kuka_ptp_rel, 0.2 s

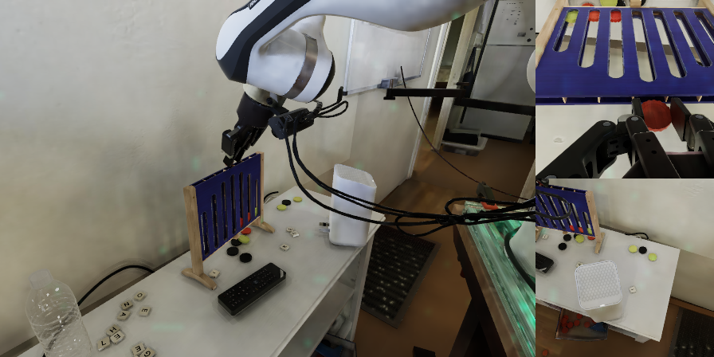R joints 77 61 -77 -125 95 140 -44, 634 -6 272, 48 -7 -87, 18 98 2, 31. Camera 336 571 515, 31 -85 -42, -94 -35 0

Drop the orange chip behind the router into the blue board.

PTP_REL {A1 -0.14, A2 0.18, A3 0.14, A4 0.14, A5 0.17, A6 -0.02, A7 -0.01}
GRIP(0.0)
